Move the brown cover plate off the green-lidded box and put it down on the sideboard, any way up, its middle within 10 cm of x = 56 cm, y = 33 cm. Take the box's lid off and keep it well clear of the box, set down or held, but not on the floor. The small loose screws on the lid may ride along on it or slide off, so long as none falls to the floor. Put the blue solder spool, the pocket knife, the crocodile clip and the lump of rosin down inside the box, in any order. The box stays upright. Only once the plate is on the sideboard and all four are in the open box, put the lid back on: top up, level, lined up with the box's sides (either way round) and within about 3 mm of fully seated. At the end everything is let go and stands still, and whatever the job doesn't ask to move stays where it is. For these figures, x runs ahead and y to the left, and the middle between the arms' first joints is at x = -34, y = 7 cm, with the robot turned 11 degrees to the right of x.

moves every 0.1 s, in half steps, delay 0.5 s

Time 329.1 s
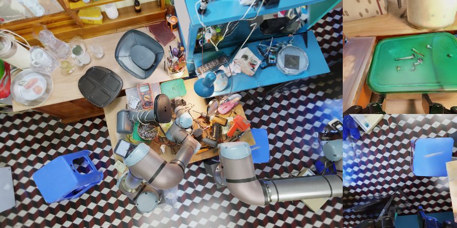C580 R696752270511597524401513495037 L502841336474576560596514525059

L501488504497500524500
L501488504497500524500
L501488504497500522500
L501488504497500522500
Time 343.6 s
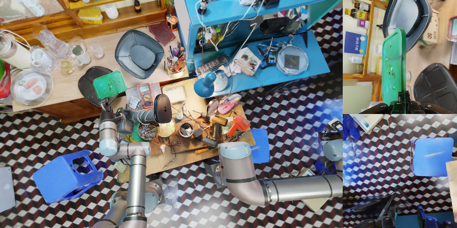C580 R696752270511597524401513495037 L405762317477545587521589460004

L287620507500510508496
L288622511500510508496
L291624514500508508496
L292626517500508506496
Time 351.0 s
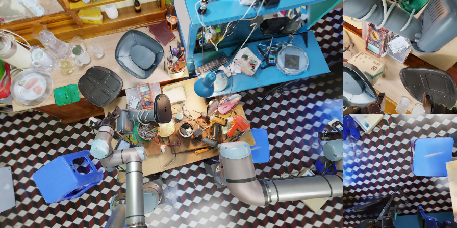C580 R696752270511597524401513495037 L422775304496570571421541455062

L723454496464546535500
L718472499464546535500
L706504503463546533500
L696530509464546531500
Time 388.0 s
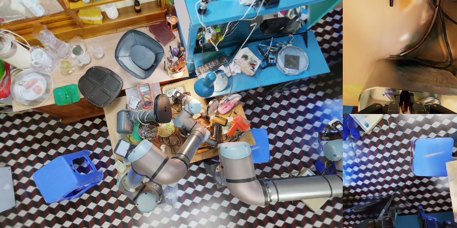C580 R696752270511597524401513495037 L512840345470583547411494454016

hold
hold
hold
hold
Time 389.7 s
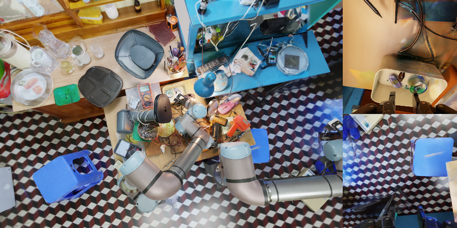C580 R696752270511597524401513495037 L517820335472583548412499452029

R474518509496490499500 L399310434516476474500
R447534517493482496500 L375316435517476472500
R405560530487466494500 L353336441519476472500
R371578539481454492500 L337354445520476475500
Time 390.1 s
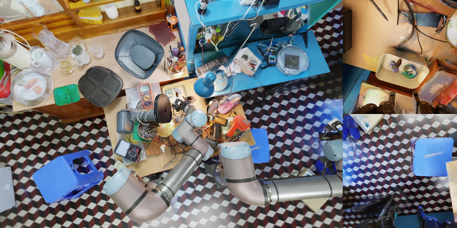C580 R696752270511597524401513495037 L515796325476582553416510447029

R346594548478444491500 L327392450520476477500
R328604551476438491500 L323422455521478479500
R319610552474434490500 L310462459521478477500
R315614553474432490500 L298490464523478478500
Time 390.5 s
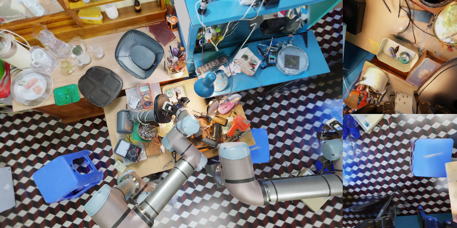C580 R693753271511597523401513492037 L504773317480580556423523440029

R314614555474432488500 L285520466524480476500
R312612556474432488500 L278542469525480474500
R311612558476432489500 L275558472525482474500
R311610558476432491500 L274570474523484473500
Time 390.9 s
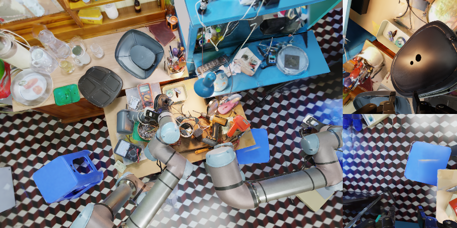C580 R676764277510598517406515470037 L484758311482577561432536435029

R311608558476432491500 L273578476523484473500
R311608558474432490500 L274584480523484473500
R316610555474434488500 L276588483525484474500
R319610552474434488500 L276592487526484475500
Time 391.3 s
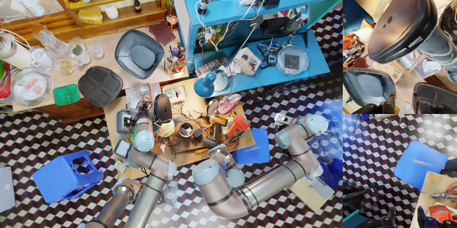C580 R654777284511599509419514443037 L458759308484573567443548434029

R339614541476440489500 L277596491527484473500
R355616531478444491500 L277598498529486473500
R382618517480452492500 L277602504529484473500
R403622504481458494500 L280606509531484474500
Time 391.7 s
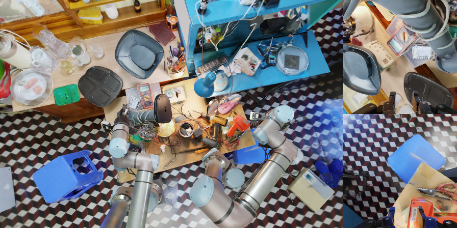C580 R631790291513599502439510421037 L431768305487568573454561435029

R429614493485466495500 L282608518533484474500
R448606486487472496500 L282612522532482476500
R468578488490482497500 L285616527532480476500
R482552490494488498500 L288618530534478479500
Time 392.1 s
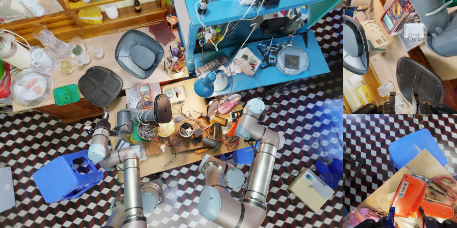C580 R611804297518598496461503408037 L404779305490561579465572440029

R491528495496494499500 L292622533533476481500
R495514496 L295626534532472483500
R499506498 L304628535532468485500
R499504498 L312630533532466485500
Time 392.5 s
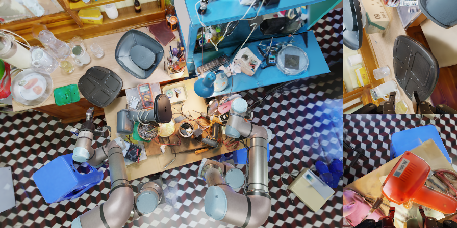C580 R602817297521598492476497403037 L378791307490551586478583448029

L330624530531464486500
L344620526529464488500
L370604523526468491500
L390592519521472492500
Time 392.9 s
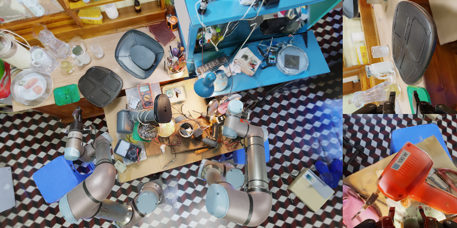C580 R600822296522597491479495402037 L353805312485539591489590459029

L423566512516480494500
L452544508510486495500
L474528503505492497500
L487516500
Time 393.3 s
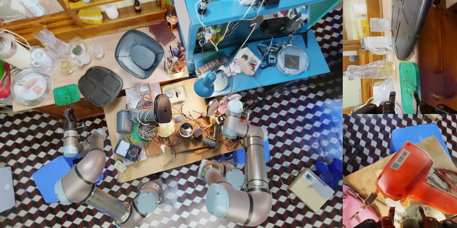C580 R600822296522597491479495402037 L332819316473529592500595470029

L496510501
L498508499
L500506500
hold
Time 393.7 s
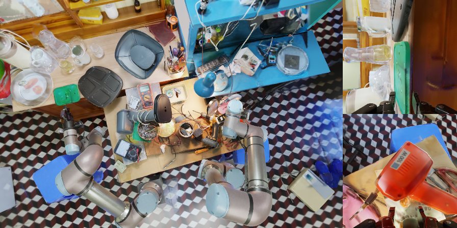C580 R600822296522597491479495402037 L321827318465523591505597477029

hold
hold
hold
hold
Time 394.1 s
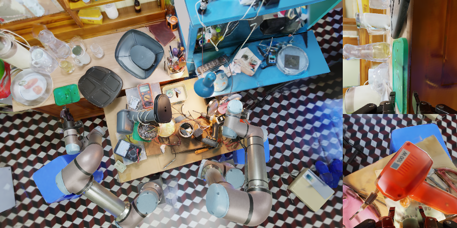C580 R600822296522597491479495402037 L320828318464522590506597478029

R501508498508496500500 L493502515500502500500
R503516497517492499500 L487506529500504500500
R504524493521490498500 L482508540
R504526493524490497500 L480510544500506500500
R506532493520492498500 L484508539
R506538495513494498500 L487506529
R509546497509496498500 L492504520
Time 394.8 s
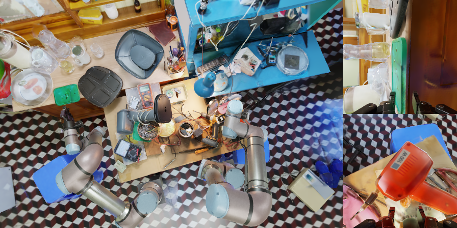C580 R600822296522597492480496402037 L320829318464523590506597478029

R511552497 L497502511
R509546498 L498502508
R507538498 L499502504
R504526499
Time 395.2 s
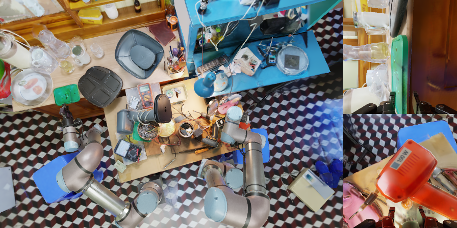C580 R601826295523597502484506402037 L317830323466523591505597478029

R502518499
R501510498
R501506498
R501504498
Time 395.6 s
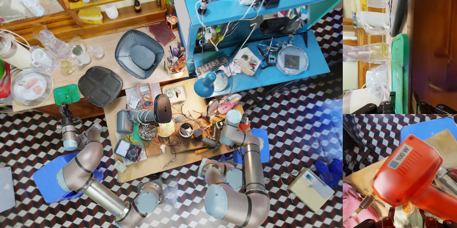C580 R602830295523597505485508402037 L317830325466523591505597478029

R501504498
R499504498
hold
hold
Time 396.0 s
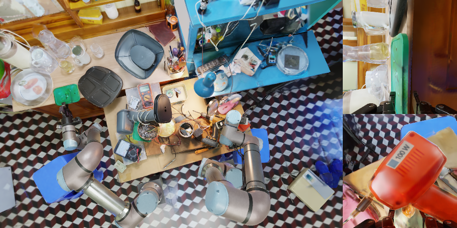C580 R602833296523597505485509402037 L317830325466523591505597478029

hold
hold
R500498500500500500462 L500498500500500500470
R500498500500500500462 L500498500500500500470
R500498500500500500462 L500498500500500500470
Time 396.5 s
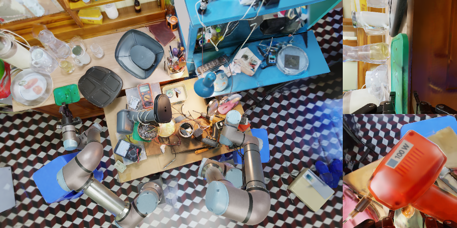C580 R602833295523597505485508402037 L317831325466523591505597478029

hold
R497490497500500500473 L500498500500500500483
R500500500 L500500500
R500500500
hold
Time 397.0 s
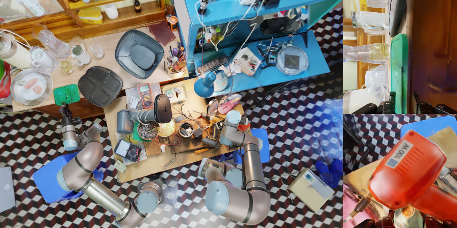C580 R602833295523597505485508402032 L317831325466523591505597478023

R500502500500500500514 L500500500500500500514
hold
hold
hold
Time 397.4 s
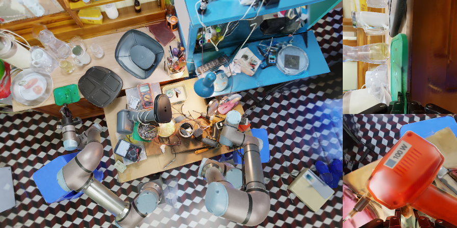C580 R602833295523597504485508401020 L317831325466523591505597478005

R500498500500500500496 L500500500500500500492
R500498500500500500486 L500500500500500500486
R500498500500500500486 L500500500500500500486
R500498500500500500466 L500500500500500500481
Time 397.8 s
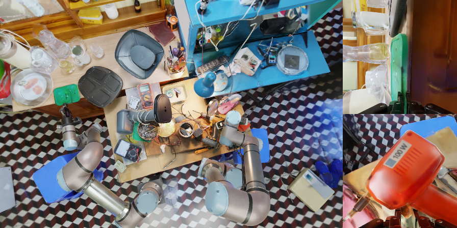C580 R602833295523597504485508401021 L317831325466523591505597478009

R500494500500500500477 L500500500500500500492
R499494502500500500480 L500500500500500500494
R499496502500500500480 L500500500500500500494
R499496502500500500480 L500500500500500500494
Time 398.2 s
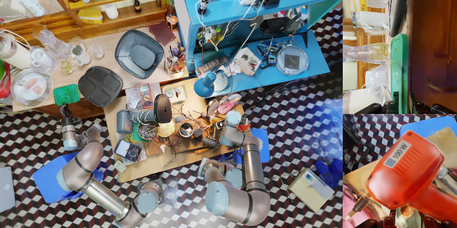C580 R602833295523597504485508401028 L317831325466523591505597478013

R499496502
hold
hold
hold
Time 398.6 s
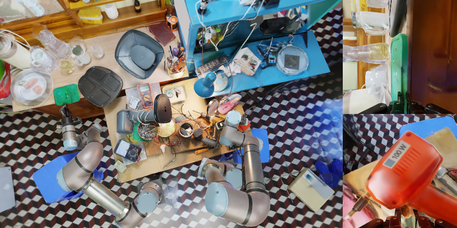C580 R602833294523597504485508401020 L317831325466523591505597478005

hold
hold
R498498499
R496494501
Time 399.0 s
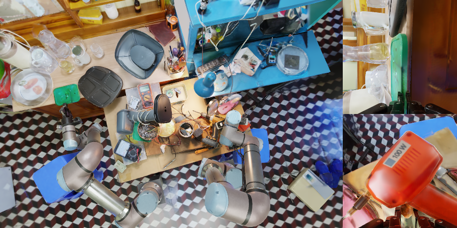C580 R602832294523597504485508401020 L317831325466523591505597478005

R496482501
R494472500
R491450502
R489430501
R491440502
R494454500
R496474499
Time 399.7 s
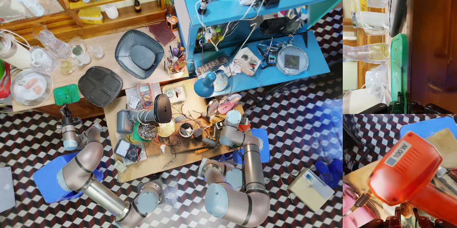C580 R601831295523597504485508401020 L317831325466523591505597478005

R498486499
R500494500
hold
hold
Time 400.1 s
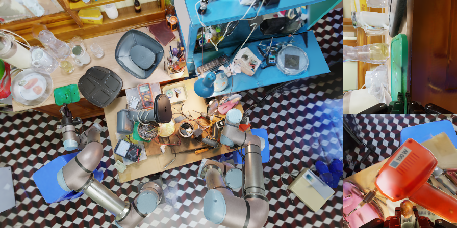C580 R600824295523597504485508401020 L317831325466523591505597478005

hold
hold
hold
R491472487503504503490
